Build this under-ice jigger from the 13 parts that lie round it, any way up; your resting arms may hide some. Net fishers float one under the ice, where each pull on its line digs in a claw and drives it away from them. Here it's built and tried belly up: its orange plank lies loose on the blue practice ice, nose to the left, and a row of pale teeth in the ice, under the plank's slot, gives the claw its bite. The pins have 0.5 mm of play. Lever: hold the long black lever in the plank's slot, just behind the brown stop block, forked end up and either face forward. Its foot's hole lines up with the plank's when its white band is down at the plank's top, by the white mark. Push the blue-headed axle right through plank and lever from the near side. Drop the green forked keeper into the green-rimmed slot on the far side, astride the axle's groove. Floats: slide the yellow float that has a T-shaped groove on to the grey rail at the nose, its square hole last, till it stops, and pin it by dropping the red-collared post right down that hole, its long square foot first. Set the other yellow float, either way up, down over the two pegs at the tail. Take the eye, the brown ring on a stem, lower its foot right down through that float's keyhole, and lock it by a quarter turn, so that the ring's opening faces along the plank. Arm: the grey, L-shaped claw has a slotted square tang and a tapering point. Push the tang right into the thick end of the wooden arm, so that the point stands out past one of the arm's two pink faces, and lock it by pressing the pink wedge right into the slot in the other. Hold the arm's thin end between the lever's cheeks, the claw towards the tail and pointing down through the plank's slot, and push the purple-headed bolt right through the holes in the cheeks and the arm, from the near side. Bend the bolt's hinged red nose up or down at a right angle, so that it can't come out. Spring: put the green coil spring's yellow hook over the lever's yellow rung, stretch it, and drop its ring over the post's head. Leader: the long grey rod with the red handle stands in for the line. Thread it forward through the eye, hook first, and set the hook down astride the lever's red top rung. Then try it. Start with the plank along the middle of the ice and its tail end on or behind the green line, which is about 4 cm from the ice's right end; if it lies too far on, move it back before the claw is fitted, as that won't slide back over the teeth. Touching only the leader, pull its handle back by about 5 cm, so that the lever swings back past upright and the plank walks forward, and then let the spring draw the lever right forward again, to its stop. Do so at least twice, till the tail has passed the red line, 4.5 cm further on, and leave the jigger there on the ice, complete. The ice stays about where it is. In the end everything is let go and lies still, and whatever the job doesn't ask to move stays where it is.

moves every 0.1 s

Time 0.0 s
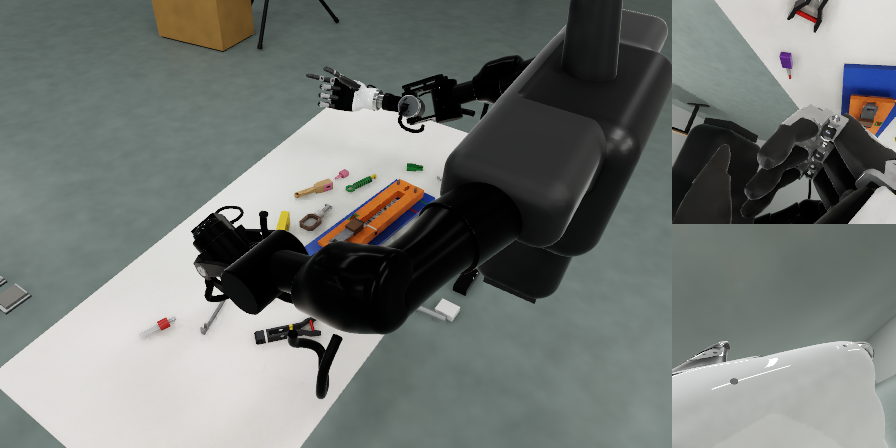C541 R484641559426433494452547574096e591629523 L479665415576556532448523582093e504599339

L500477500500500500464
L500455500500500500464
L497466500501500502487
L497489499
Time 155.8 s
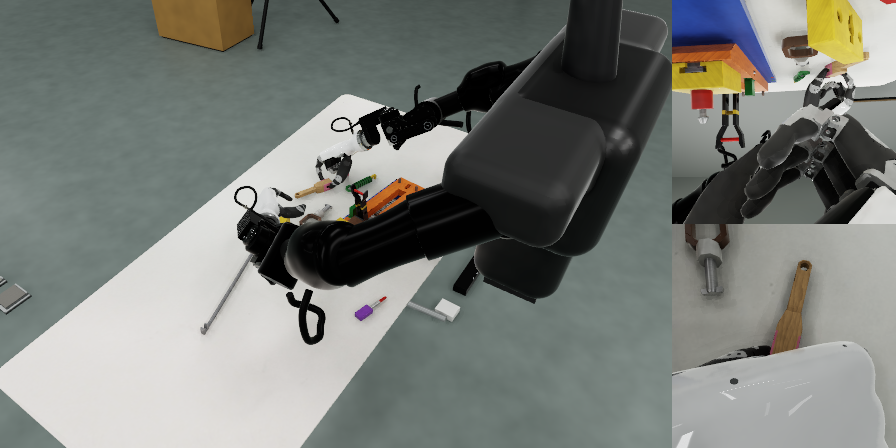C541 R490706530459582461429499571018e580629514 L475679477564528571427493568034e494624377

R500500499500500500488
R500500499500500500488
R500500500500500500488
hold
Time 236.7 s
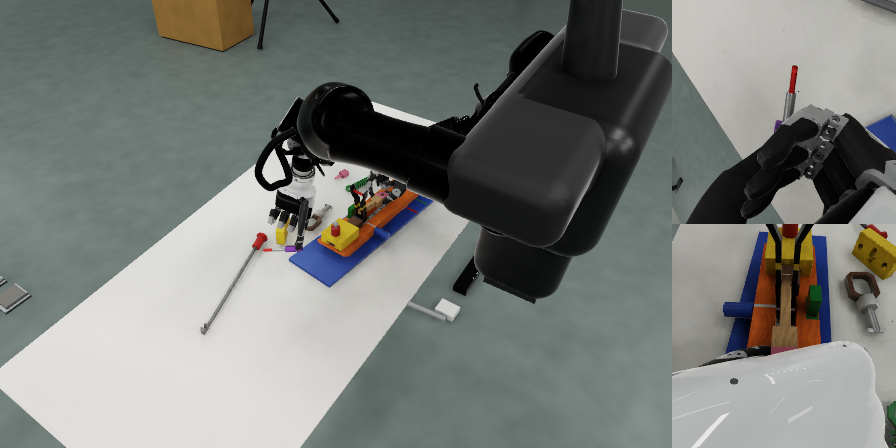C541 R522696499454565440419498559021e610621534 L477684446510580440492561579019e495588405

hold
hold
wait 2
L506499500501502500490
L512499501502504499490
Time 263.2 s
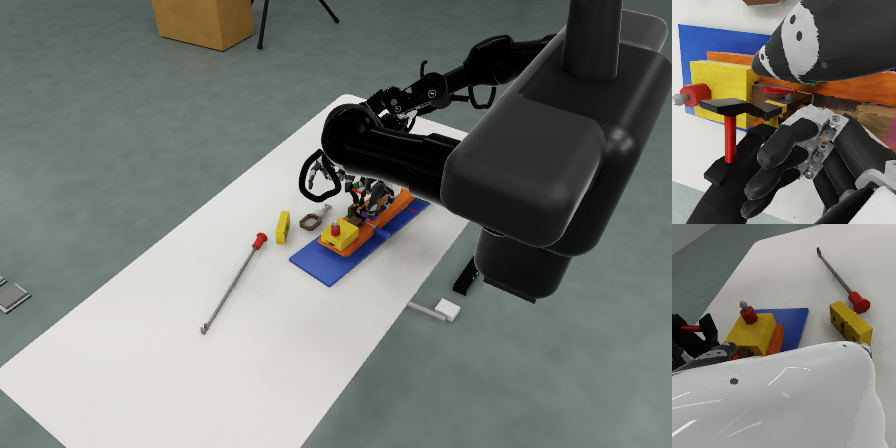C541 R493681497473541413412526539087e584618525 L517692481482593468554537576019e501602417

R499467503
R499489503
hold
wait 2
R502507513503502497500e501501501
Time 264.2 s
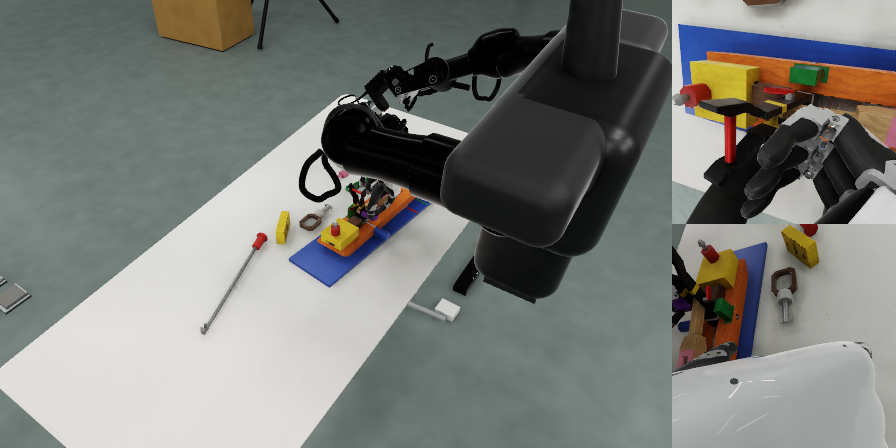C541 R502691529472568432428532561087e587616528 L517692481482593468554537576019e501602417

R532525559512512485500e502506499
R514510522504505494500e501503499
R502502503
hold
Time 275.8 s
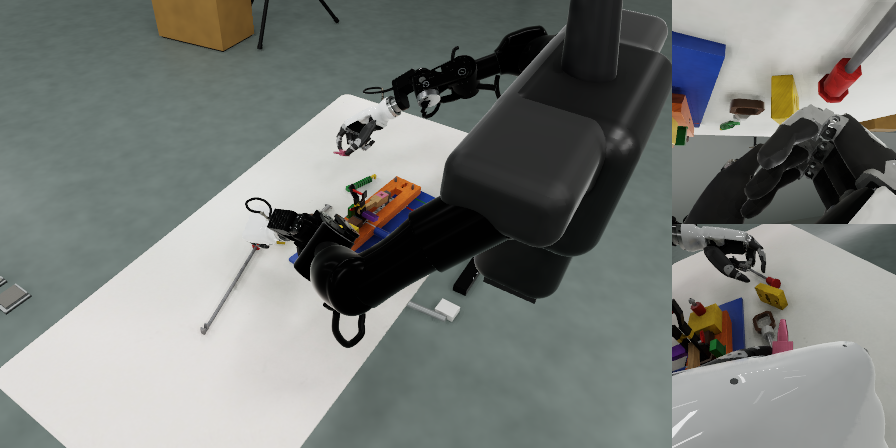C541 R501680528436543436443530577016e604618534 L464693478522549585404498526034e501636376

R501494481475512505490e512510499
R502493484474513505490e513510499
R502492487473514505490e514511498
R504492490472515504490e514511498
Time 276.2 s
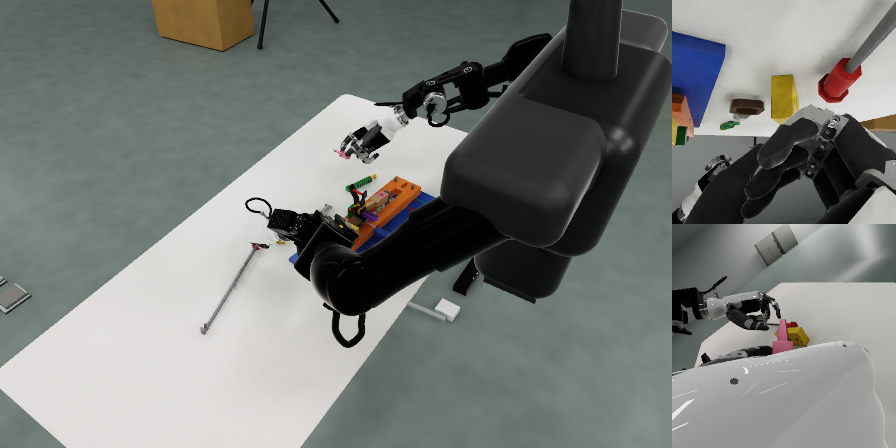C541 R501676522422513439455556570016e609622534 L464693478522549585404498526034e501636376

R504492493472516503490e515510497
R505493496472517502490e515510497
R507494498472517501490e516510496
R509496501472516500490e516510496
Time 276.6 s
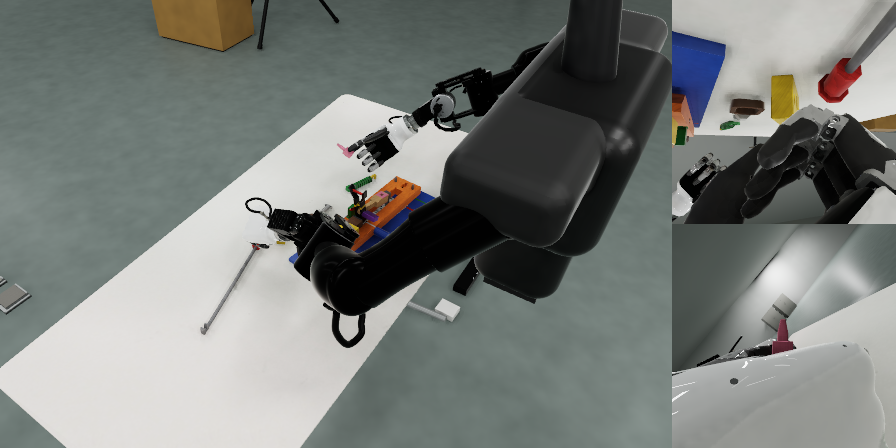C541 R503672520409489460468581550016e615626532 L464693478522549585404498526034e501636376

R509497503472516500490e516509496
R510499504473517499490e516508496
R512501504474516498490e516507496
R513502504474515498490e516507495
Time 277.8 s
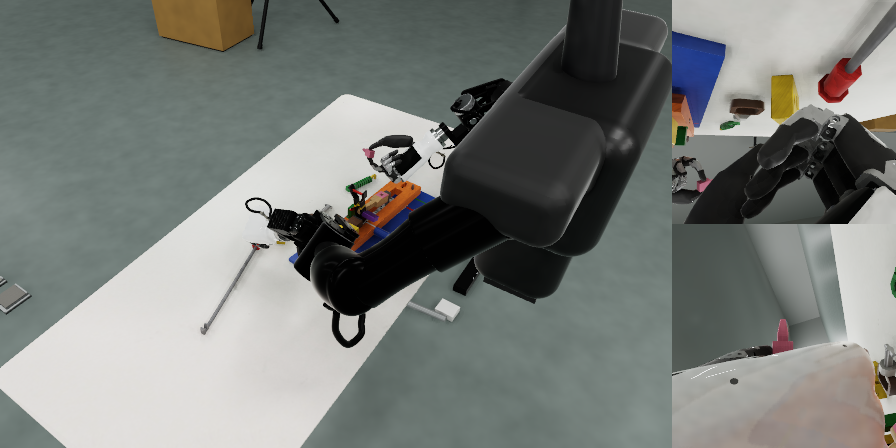C541 R517675523404494527485594468016e630633527 L464693478522549585404498526034e501636376

R507503498490504498490e506501498
R505502499493503498490e504501498
R503501500497502499490e503501499
Re501500499
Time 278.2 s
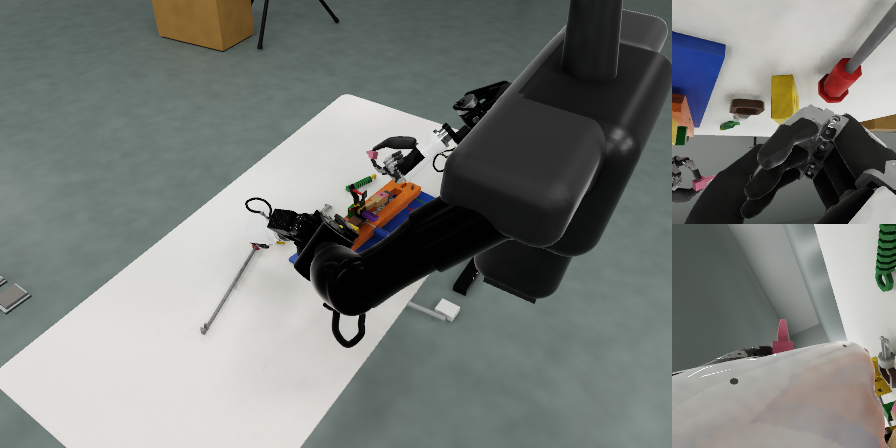C541 R518676522405498531486591461016e632633527 L464693478522549584404498526034e501636376

hold
hold
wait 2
R500500498498501500490e500502499
R500501495493503501490e501505496
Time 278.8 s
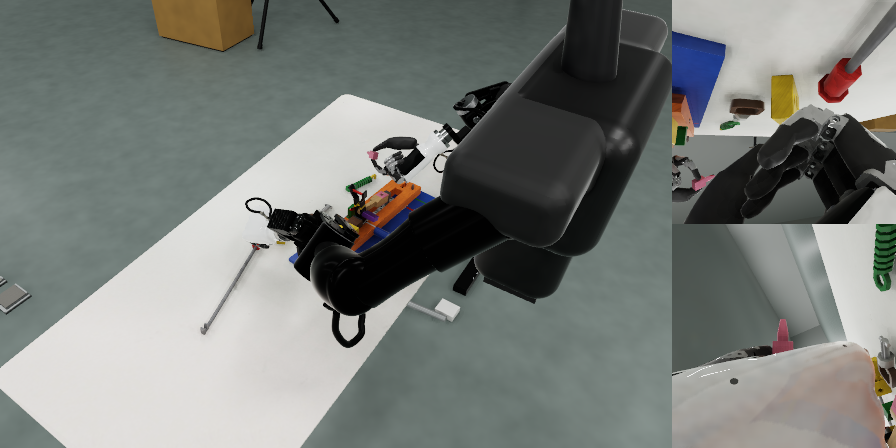C541 R519676522405499532485590459016e632634526 L464693478522549584404498526034e501636376

R499501491486506502490e502510491
R499502487479509502490e503514487
R500503484474511501490e505517483
R501504483470513501490e506519479
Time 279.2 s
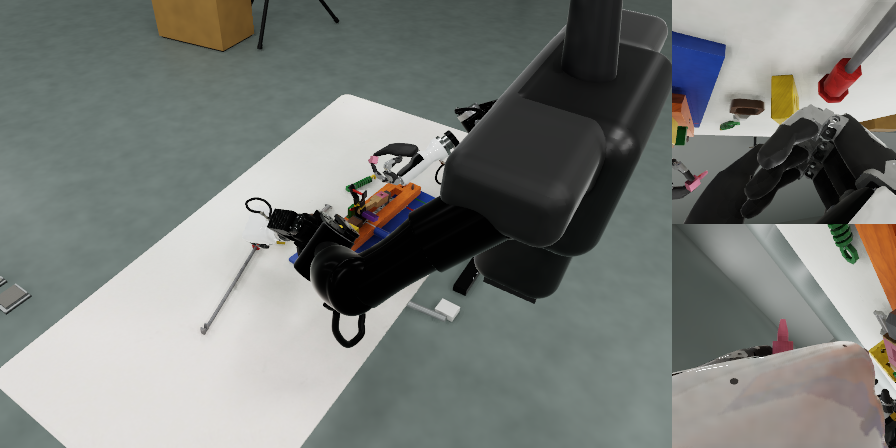C541 R519678517411510544476572435016e634639521 L464693478522549584404498526034e501636376

R503505483467514501490e507520475
R504506483465515501490e508520473
R505507485464516500490e509518471
R506506486465516500490e509517470
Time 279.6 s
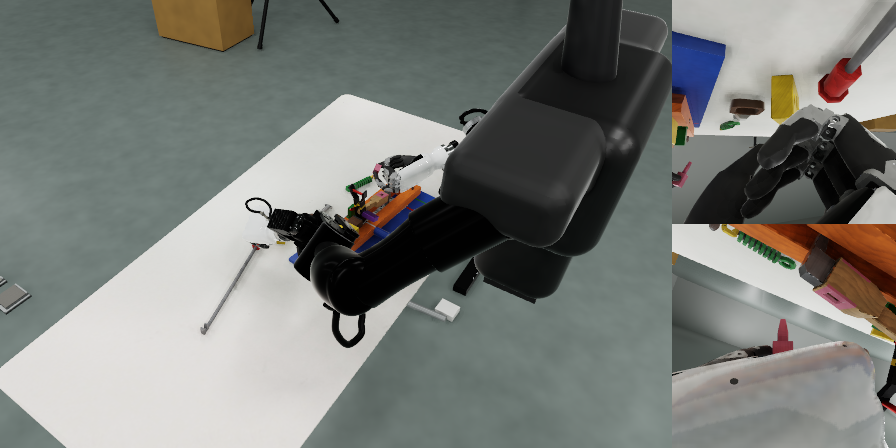C541 R521681510422535552458532415016e637646510 L464693478522549584404498526034e501636376

R507505488467515500490e509514469
R508505489469514501490e509512471
R507504491472512501490e508509474
R507504493477510500490e506507478
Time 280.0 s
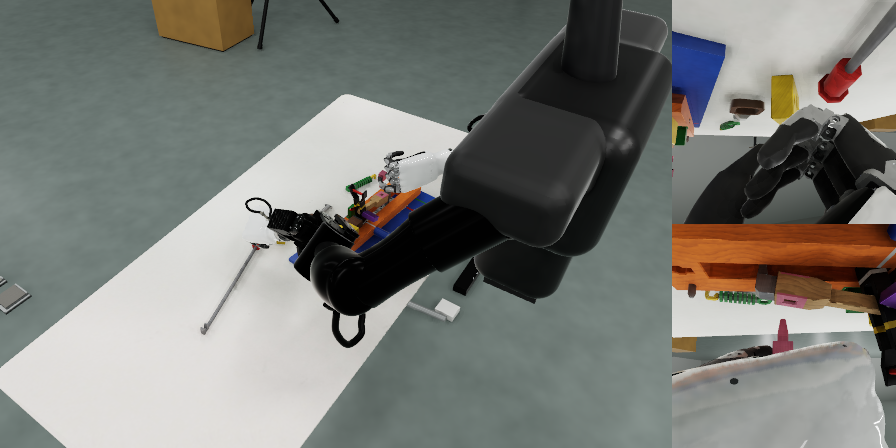C541 R524683506431556546442495419016e640651500 L464693478522549584404498526034e501636376

R505502495483507500490e504505483
R503501497490504501490e502503489
R501500499496501501490e501501495
hold
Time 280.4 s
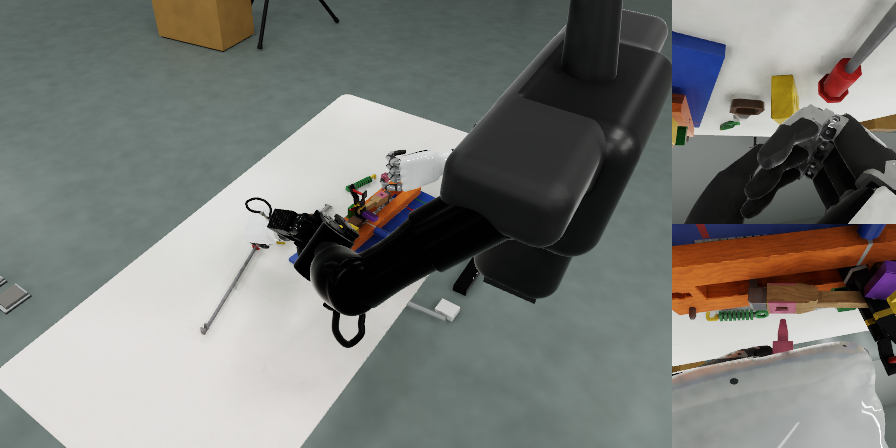C541 R525683505433561542438485423016e641652495 L464693478522549584404498526034e501636376

hold
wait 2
R499503500500502499490
R499505500500504498490
R499506499
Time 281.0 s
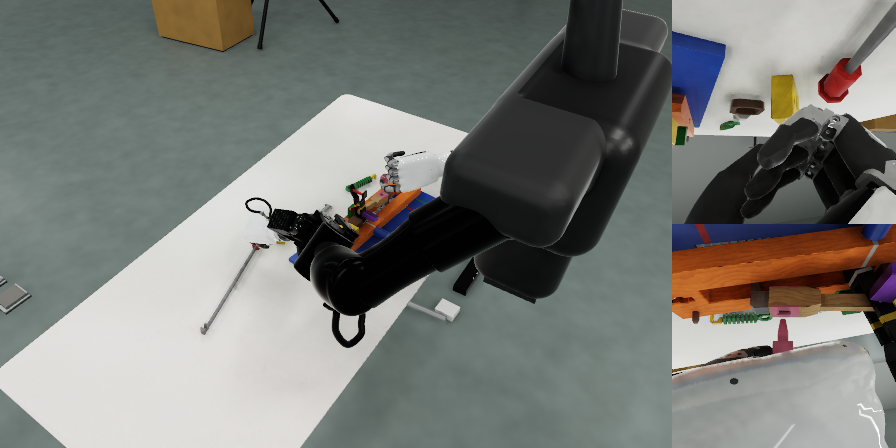C541 R525685505435562544435486425016e641652494 L464693478522549584404498526034e501636376

R499505497
R499506498e499497509
R499506499e499497511
R500506500
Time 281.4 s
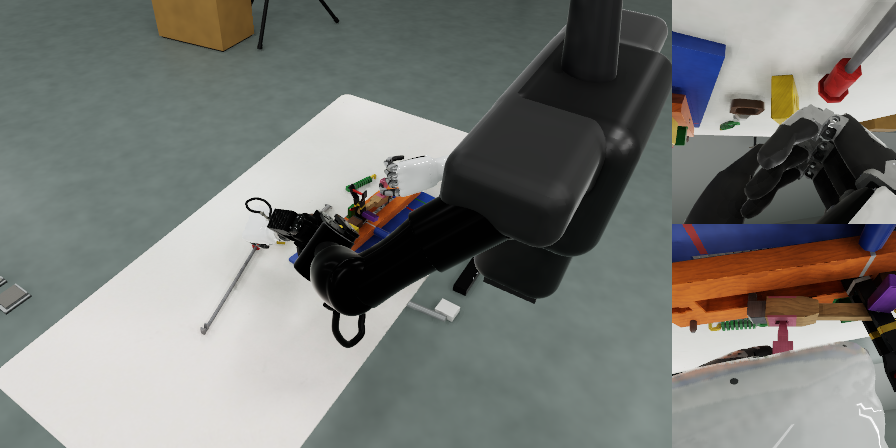C541 R525687504436563544435486425016e640652496 L464693478522549584404498526034e501636376

R500506500
R499506499
R498506499
R498505498e498499507
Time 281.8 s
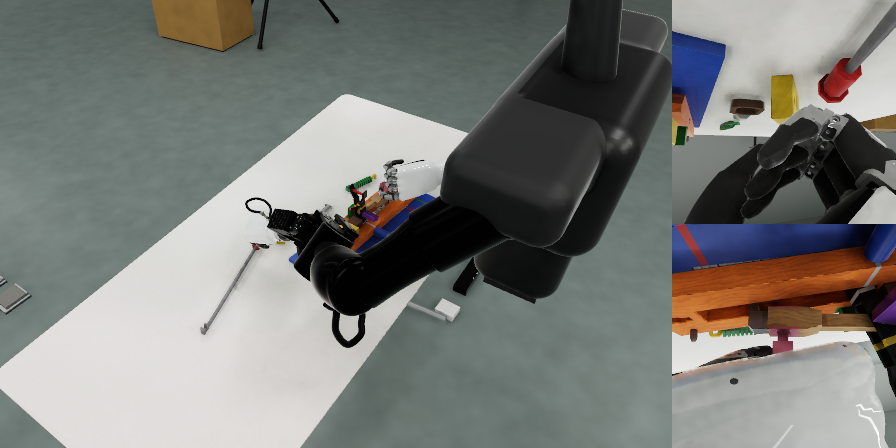C541 R525690504436563544435486425016e640652496 L464693478522549584404498526034e501636376

R499505498e498498508
R499506499
R499506500
R499503500
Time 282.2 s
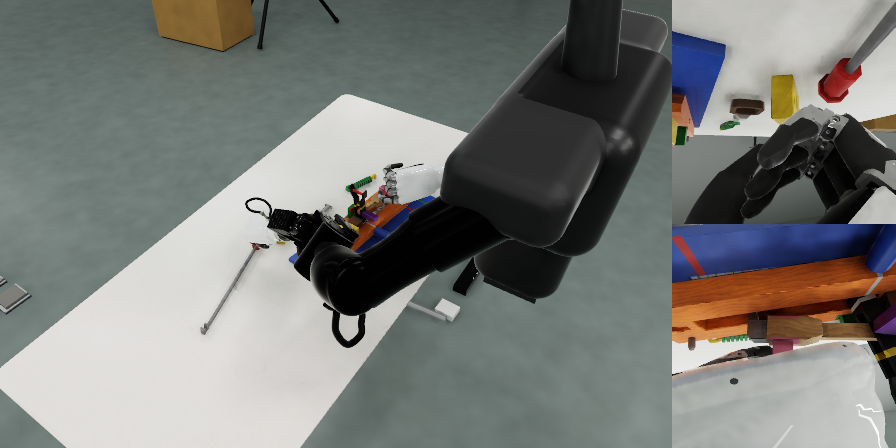C541 R525692504436563544435486425016e639652498 L464693478522549584404498526034e501636376

hold
hold
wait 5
R500500499500499500527
R500500499500499500527
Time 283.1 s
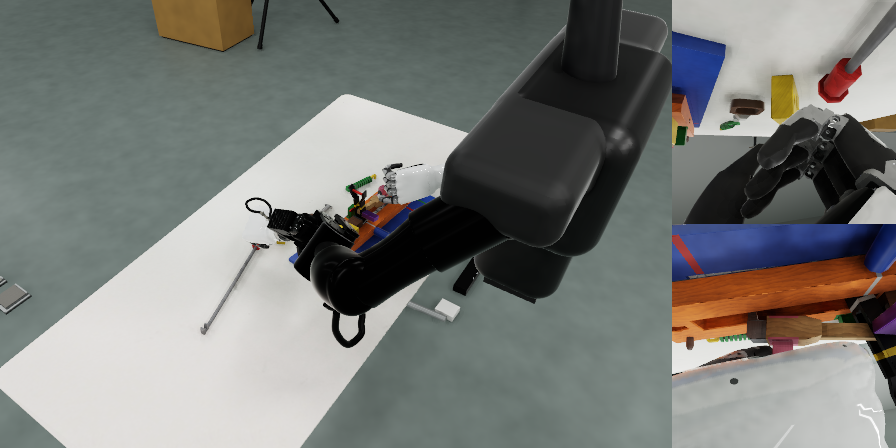C541 R524692504435562544436486425023e639652498 L464693478522549584404498526034e501636376

R500500500500500500516
R500499501501500500505
hold
hold
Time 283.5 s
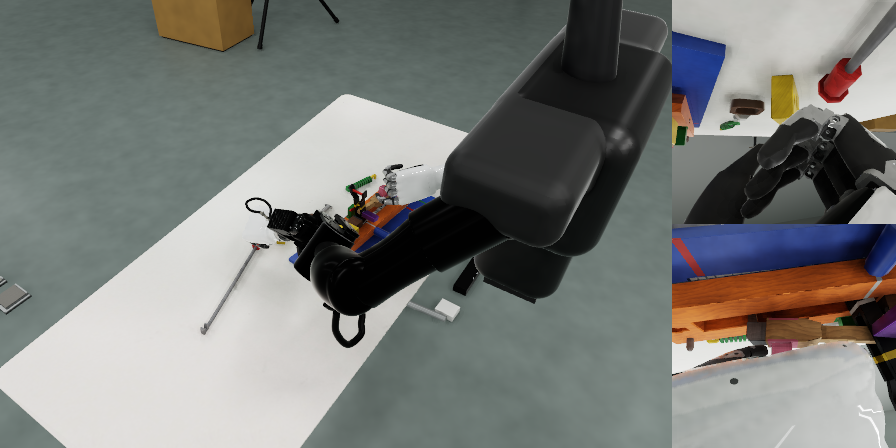C541 R525692504435562544436486425030e639652498 L464693478522549584404498526034e501636377

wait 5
L500504502
L500507503
L502508505
L502507505
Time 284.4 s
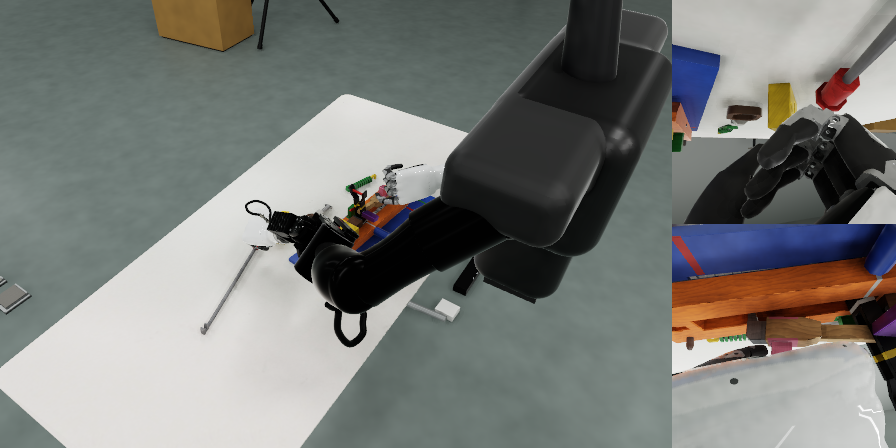C541 R524692504435562544436486425030e639652498 L464695479522549584403498526034e501637378

L502506504
L502506504
L502504503
L502503503
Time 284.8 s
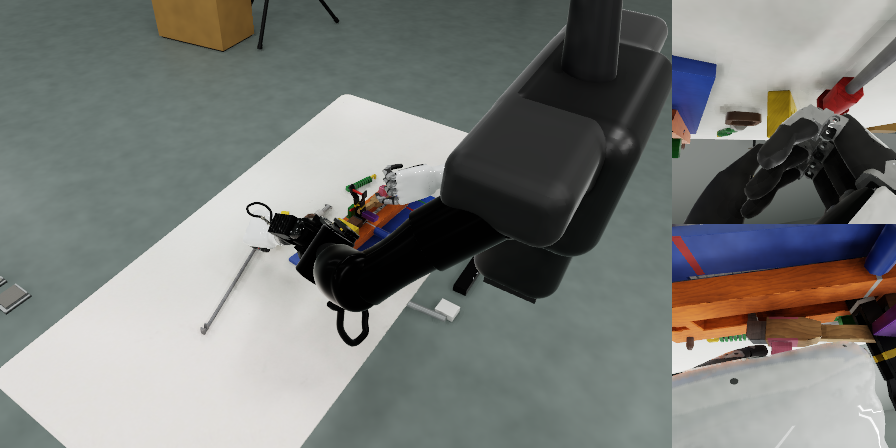C541 R524692504435562544436486425030e639652498 L464697480522549584403498526034e502638380

L502504503
L502504503
L502504503
L502504503
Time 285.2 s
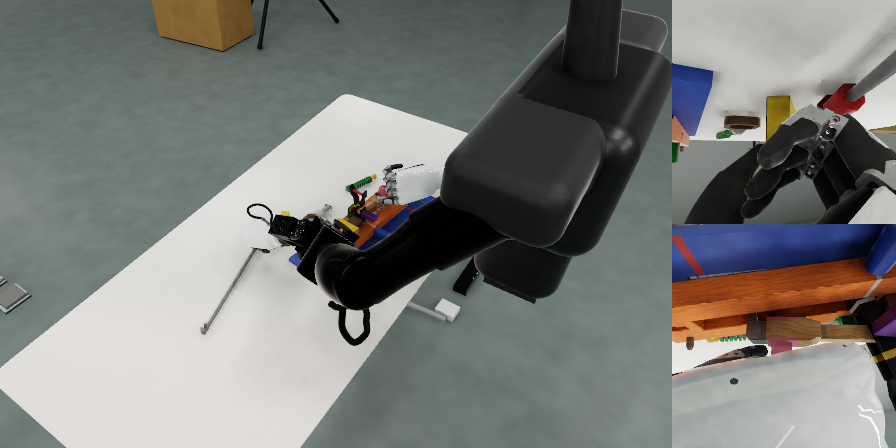C541 R524692504435562544436486425030e639652498 L464698480522549584403498526034e502638381

L502504503
L502504503
L501504503
L502504503
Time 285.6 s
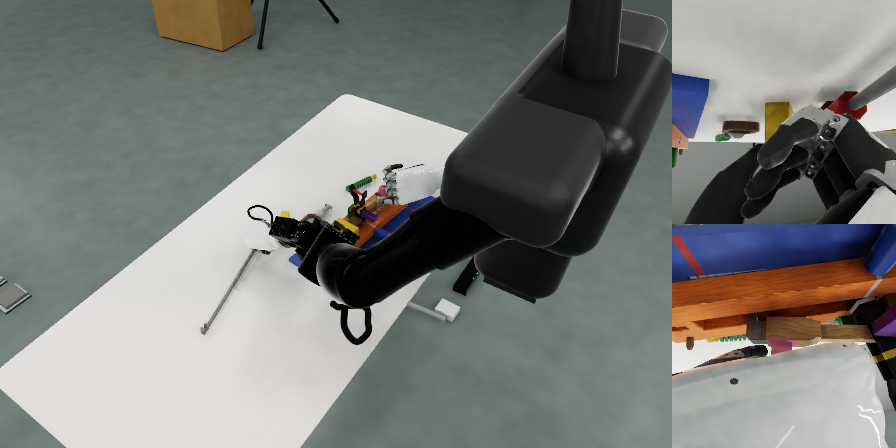C541 R524692504435562544436486425030e639652498 L464700481521549585403498526034e503639382

L502504503
L502504503
L502504503
L502502502
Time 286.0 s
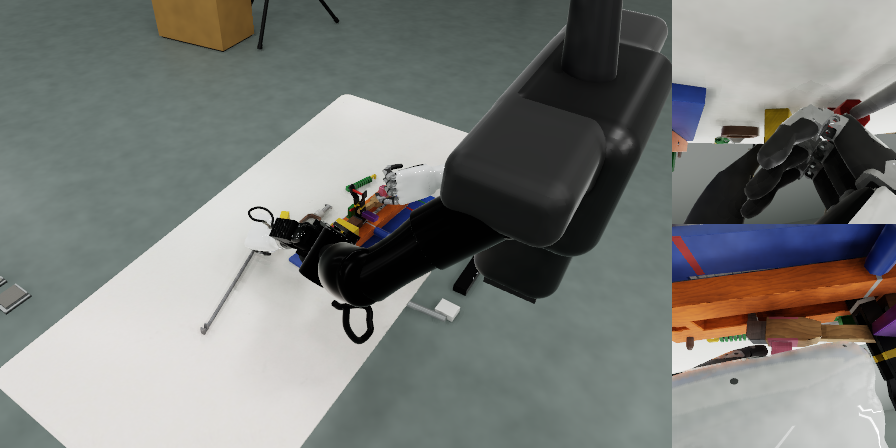C541 R524692504435562544436486425030e639652498 L464701482522549584403498526034e504640383

L501501502
hold
hold
L502499501
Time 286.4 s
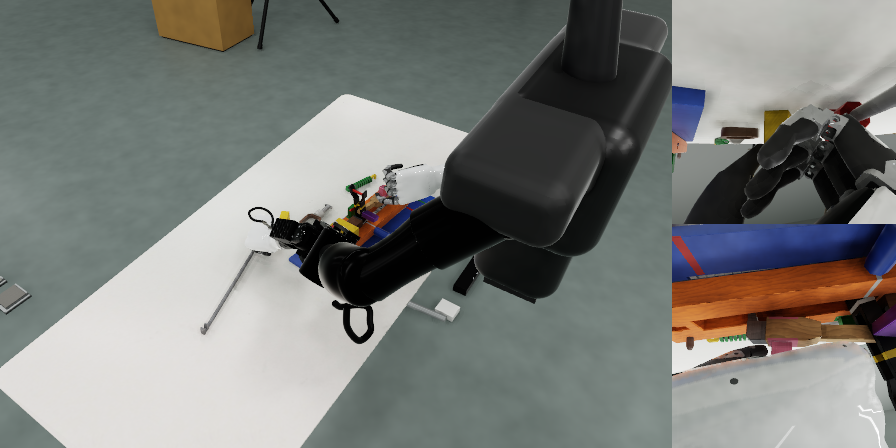C541 R524692504435562544436486425031e639652498 L464701482522549585403498526034e504640383

L502499501
hold
hold
hold
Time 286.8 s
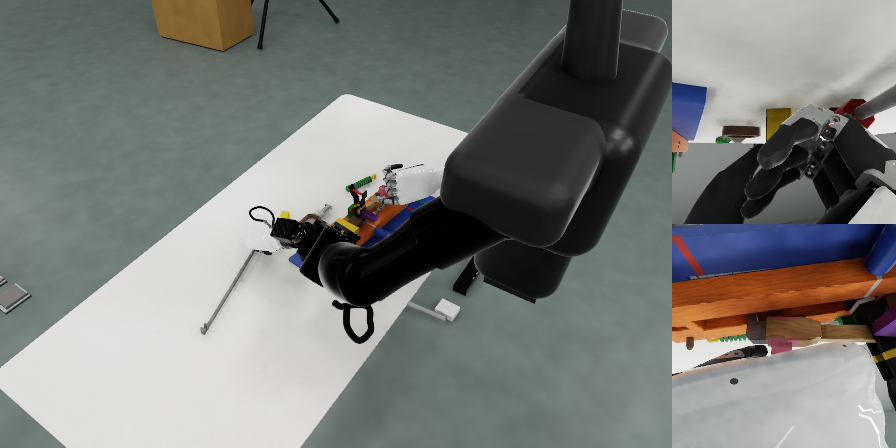C541 R524692504435562544436486425031e639652498 L465701482522549585404498526034e504640383

L500500500500500500463
L500500500500500500463
L500500500500500500487
L500500500500500500487
L500500500500500500487
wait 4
L500492500
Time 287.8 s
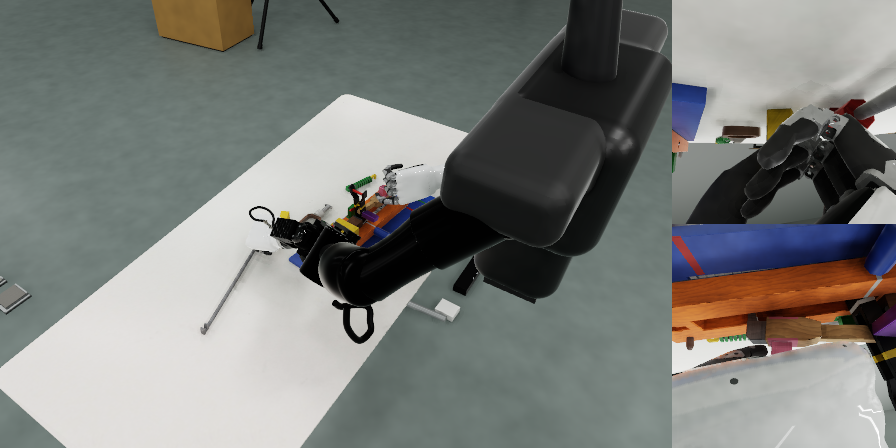C541 R524692504435562544436486425031e639652498 L465701482522549584404498526019e503639383

L500484500
L498475500
L497471500
L497480500
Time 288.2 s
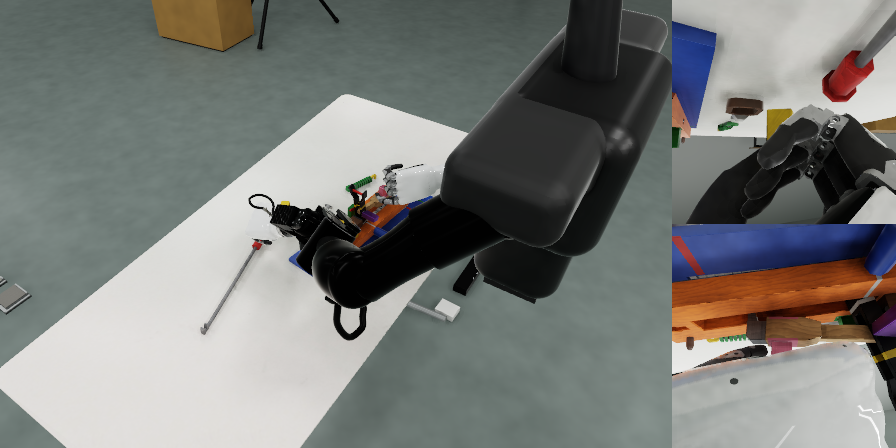C541 R524692504435562544436486425031e639652498 L465693482522549584404498526019e501636380

L497492500
L499499499
L499499500
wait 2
L505497504503500498490e501501500
L519490514510501492490e504506500
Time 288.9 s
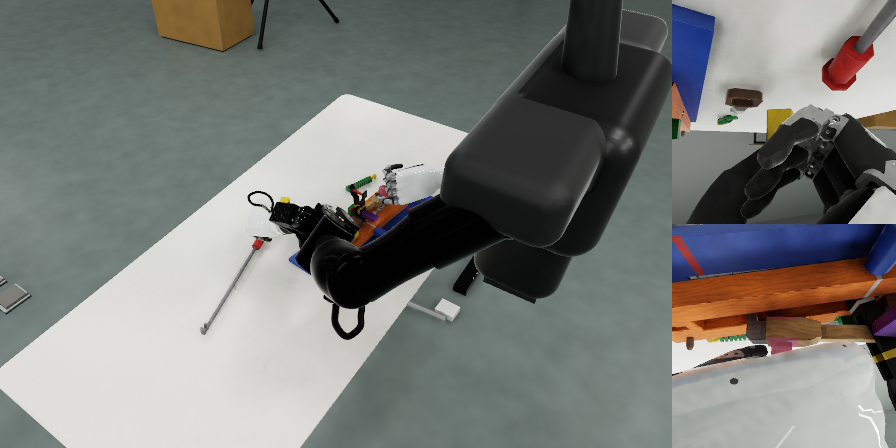C541 R524692504435562544436486425031e639652498 L466690483523545586404500526019e501637380

L537479526518502485490e509512499
L549466533526502479490e514518499
L551452533533500475490e519522499
L542440525537497473490e523524498
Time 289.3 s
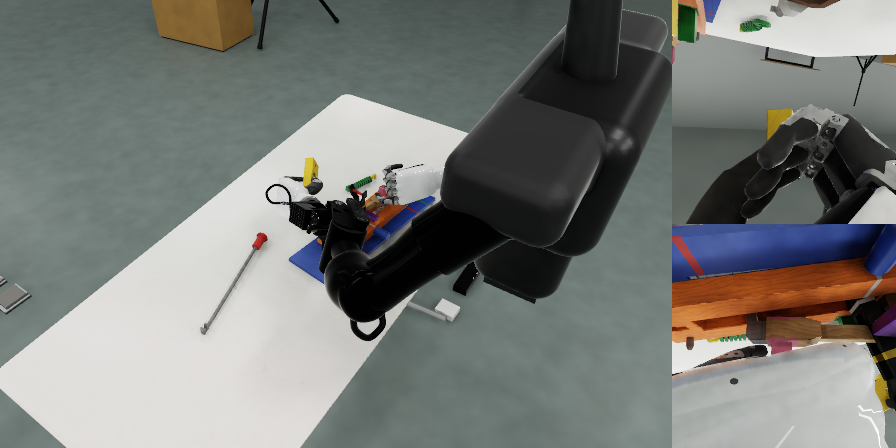C541 R524692504435562544436486425031e639652498 L483672496530497595406517530019e507643379

L527433513538494473490e525524497
L509433498538490473490e527523497
L494440485535486474490e528521496
L484453475530485477490e526518497
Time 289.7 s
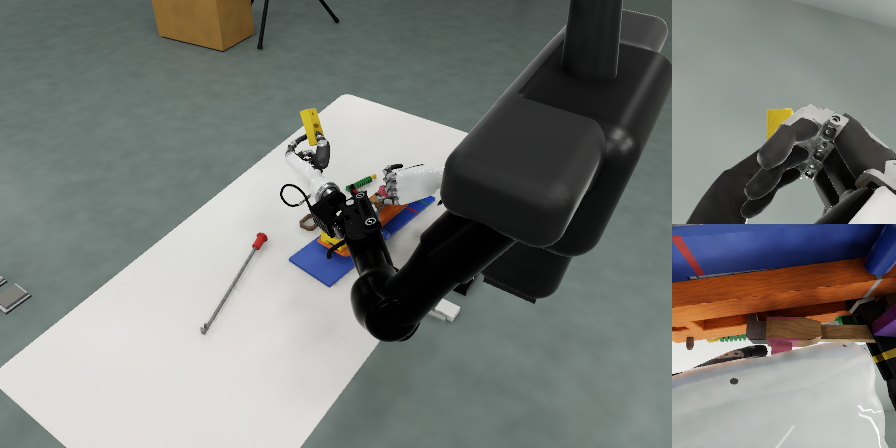C541 R524692504435562544436486425031e639652498 L483643493503441581411535529019e516651378

L481466472525486481490e523515497
L482480474518488485490e519511498
L490491483510492491490e512507499
L497498494504497496490e505503500
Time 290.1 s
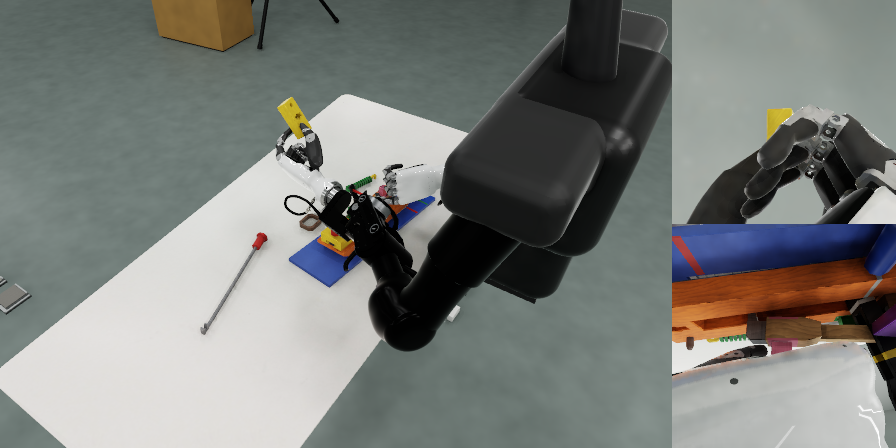C541 R524692504435562544436486425031e639652498 L476635484480426564414545525019e523655377

hold
hold
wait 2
R510495492
R521490483
